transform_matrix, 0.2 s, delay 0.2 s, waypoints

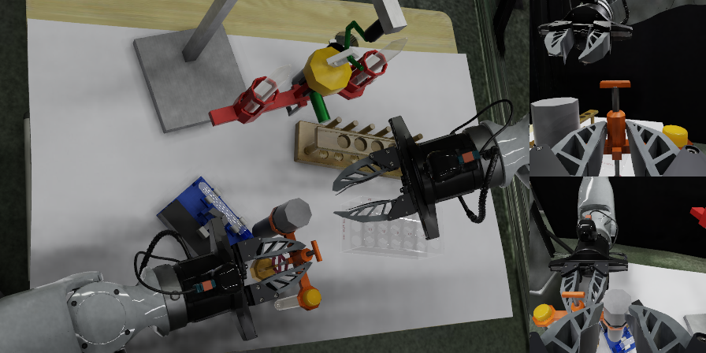R 285 -181 248, -17 85 -50, 98 19 0, 25. L 225 -144 183, 20 -98 6, -98 -20 0, 16. Camera 149 203 924, 22 -38 -90, -10 -93 37
right matrix: -0.098 0.981 -0.166 0.285 0.495 0.193 0.847 -0.181 0.863 0.001 -0.504 0.248; gripper: 0.025
left matrix: -0.013 -0.979 0.205 0.225 0.056 -0.205 -0.977 -0.144 0.998 -0.001 0.057 0.183; gripper: 0.016

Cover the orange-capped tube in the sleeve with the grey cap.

right matrix: -0.101 0.981 -0.164 0.285 0.487 0.193 0.852 -0.182 0.868 0.006 -0.497 0.248; gripper: 0.026
left matrix: -0.018 -0.981 0.194 0.228 0.061 -0.195 -0.979 -0.137 0.998 -0.005 0.064 0.186; gripper: 0.000
